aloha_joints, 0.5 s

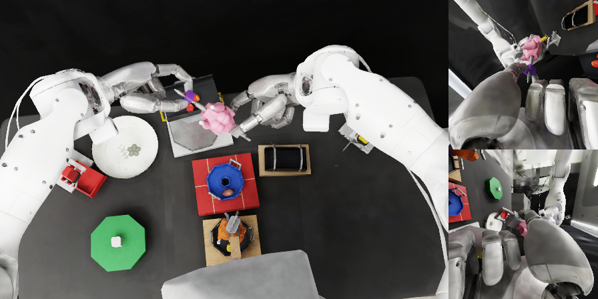R joints 94 -40 -1 74 -15 39 -28, 480 -45 299, -54 76 -37, -66 -11 74, 30, tips -42 -76 198, -40 -115 198, -19 -77 100, 0 -79 94, 19 -84 81. L joints 97 -40 -3 70 -37 34 3, 534 40 359, -39 -83 -40, 90 -27 -33, 20, tips -41 84 194, -40 113 196, -17 76 101, 2 78 95, 21 81 85. Camera 181 25 1073, 32 -5 -95, -16 -99 0
[1.694, -0.700, -0.045, 1.226, -0.650, 0.601, 0.054, 0.21, -0.041, 0.084, 0.194, -0.040, 0.113, 0.196, -0.017, 0.076, 0.101, 0.002, 0.078, 0.095, 0.021, 0.081, 0.085, 1.642, -0.692, -0.016, 1.290, -0.264, 0.689, -0.494, 0.32, -0.042, -0.076, 0.198, -0.040, -0.115, 0.198, -0.019, -0.077, 0.100, 0.000, -0.079, 0.094, 0.019, -0.084, 0.081]

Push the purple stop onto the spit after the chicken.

[1.687, -0.700, -0.047, 1.248, -0.648, 0.583, 0.043, 0.05, -0.041, 0.084, 0.194, -0.040, 0.112, 0.196, -0.017, 0.076, 0.101, 0.002, 0.078, 0.095, 0.021, 0.081, 0.085, 1.642, -0.692, -0.016, 1.290, -0.264, 0.689, -0.494, 0.16, -0.042, -0.075, 0.198, -0.040, -0.114, 0.198, -0.019, -0.077, 0.100, 0.000, -0.079, 0.094, 0.019, -0.084, 0.081]
